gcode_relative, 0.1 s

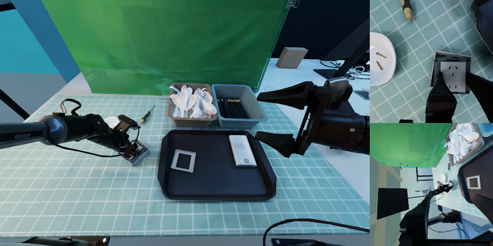R 221 -136 323, 54 78 -31, -13 -28 -95, 99. L 309 237 52, 30 -19 -94, -52 -85 1, 51. Camera 16 32 521, 68 -1 -73, 1 -100 2

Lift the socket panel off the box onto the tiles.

T1 G91 G1 X0.0 Y0.0 Z0.0 A0.0 B0.0 C0.0 S99.8
T2 G91 G1 X-0.8 Y-0.1 Z6.4 A0.0 B0.0 C0.0 S43.1
